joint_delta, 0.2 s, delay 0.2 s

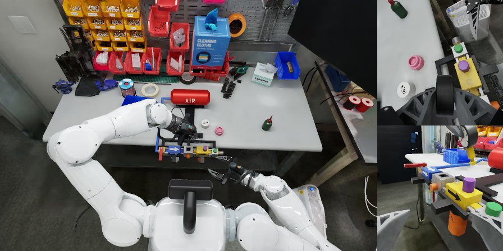R joints 38 28 -67 -127 45 -4 38, 320 -107 58, 46 85 -26, 88 -48 0, 69. L joints 122 59 -122 -108 -76 0 -35, 425 -9 145, 21 -58 -79, -90 20 -39, 18. Camera -143 2 1061, 56 2 -83, 5 -100 1

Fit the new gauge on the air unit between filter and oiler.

R492488497503503488492501 L501524501555407592388482
